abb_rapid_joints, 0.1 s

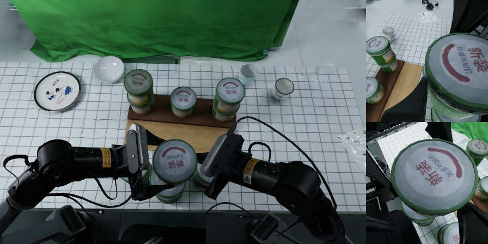R joints 46 60 -81 10 62 -16, 151 -73 380, 34 68 -64, 89 -45 -1, 0. L joints -49 66 -83 -26 62 32, 134 7 384, 15 -81 -56, -98 -18 0, 92. Camera 12 -29 938, 38 0 -93, 4 -100 2
T_ROB_R: MoveAbsJ [45.6,59.7,-80.8,9.7,62.3,-15.9], vmax, fine, tool0;
T_ROB_R: g_MoveTo 0.0;
T_ROB_L: MoveAbsJ [-48.7,66.3,-83.2,-25.9,61.7,32.0], vmax, fine, tool0;
T_ROB_L: g_MoveTo 92.3;

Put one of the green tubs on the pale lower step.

T_ROB_R: MoveAbsJ [30.2,61.8,-82.6,20.9,64.1,-27.1], vmax, fine, tool0;
T_ROB_L: MoveAbsJ [-42.5,74.9,-91.0,-33.5,62.2,40.6], vmax, fine, tool0;
T_ROB_L: g_MoveTo 51.6;
